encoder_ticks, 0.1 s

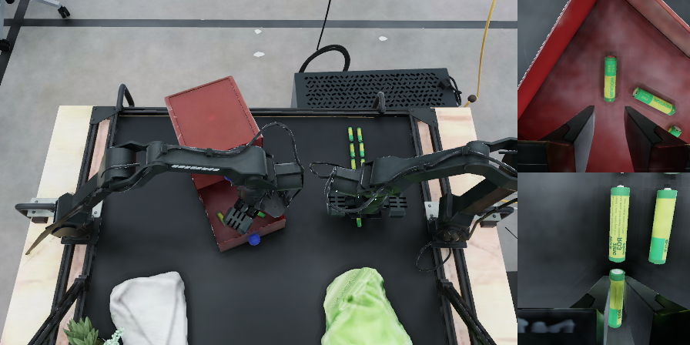R joints -13 86 36 -39 0 76, 47 -256 13, 0 2 -100, 0 -100 -2, 9. L joints 7 132 109 -68 -3 36, 57 20 59, 5 1 -100, -86 50 -4, 21. Camera -309 -5 1037, 42 1 -91, 1 -100 -1
1902,3031,2459,1602,2047,2916,9,2124,3545,3290,1278,2013,2459,21

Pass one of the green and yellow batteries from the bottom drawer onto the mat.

1902,3034,2463,1597,2048,2917,24,2122,3545,3274,1298,2013,2459,21
